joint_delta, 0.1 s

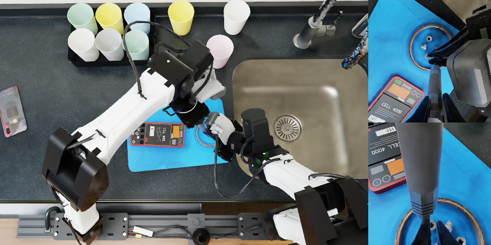R joints 17 84 19 17 -34 -32, 252 -73 34, 36 69 -63, 89 -46 0, 8. L joints -39 113 97 -70 19 16, 270 -38 131, -16 -30 -94, -80 -52 30, 14. Camera 55 -14 887, 26 1 -96, 0 -100 -1

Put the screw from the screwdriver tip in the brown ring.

R499500499498501500498 L503447499486491506486
